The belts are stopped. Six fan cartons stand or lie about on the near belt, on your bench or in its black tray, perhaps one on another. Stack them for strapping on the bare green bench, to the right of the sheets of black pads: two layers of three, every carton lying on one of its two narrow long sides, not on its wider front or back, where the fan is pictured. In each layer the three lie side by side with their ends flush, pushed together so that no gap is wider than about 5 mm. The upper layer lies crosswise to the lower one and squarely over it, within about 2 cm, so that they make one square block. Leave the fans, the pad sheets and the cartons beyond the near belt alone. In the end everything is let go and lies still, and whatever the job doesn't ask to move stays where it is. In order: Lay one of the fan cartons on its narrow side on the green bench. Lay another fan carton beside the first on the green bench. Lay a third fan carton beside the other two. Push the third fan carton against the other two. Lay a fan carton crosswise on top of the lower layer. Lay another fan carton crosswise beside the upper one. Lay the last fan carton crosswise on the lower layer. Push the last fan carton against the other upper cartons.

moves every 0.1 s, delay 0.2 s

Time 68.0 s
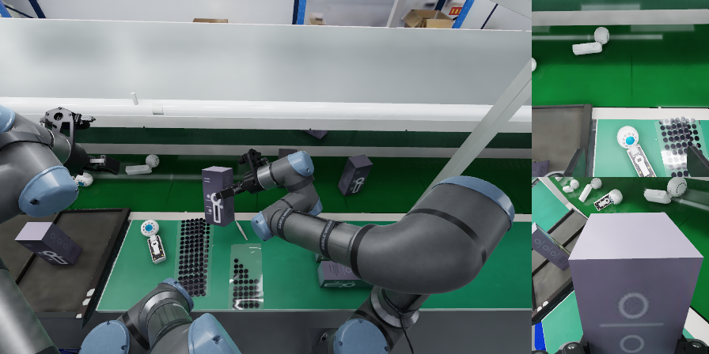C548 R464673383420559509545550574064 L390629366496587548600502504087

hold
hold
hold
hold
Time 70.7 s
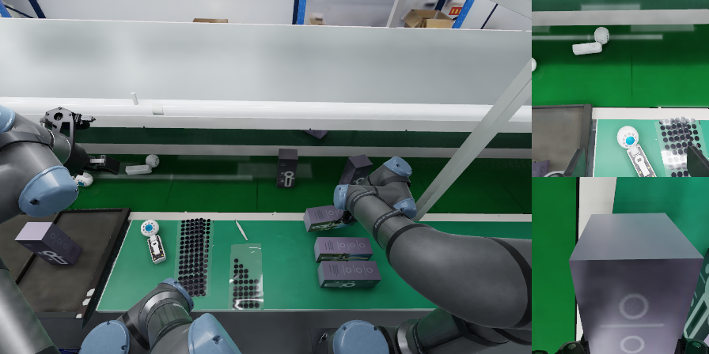C548 R571708384457590502514509401064 L390629366496587548600502504087

R509501494496506500490
R504500497498503500490
R502499499
hold
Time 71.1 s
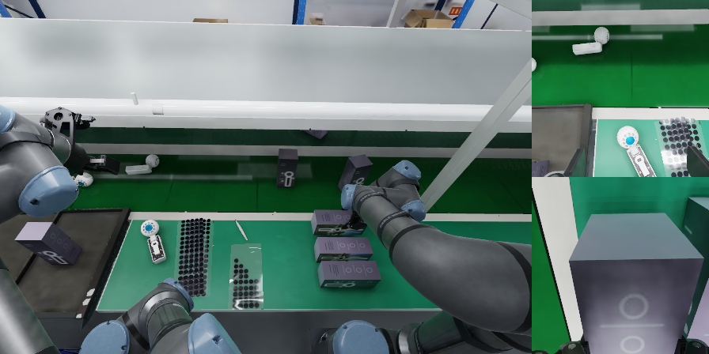C548 R577709380458591500502500400064 L390629366496587548600502504087

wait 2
R501505501
R502510501
R502515500
R502520499
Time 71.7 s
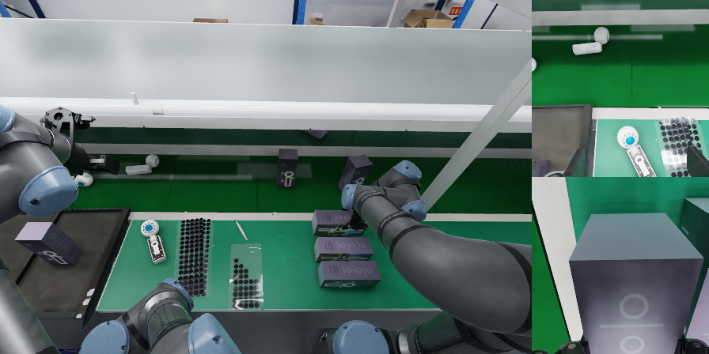C548 R577709379458591500501500400064 L390629366496587548600502504087

R501523498
R501523498
R500522497
R500520497
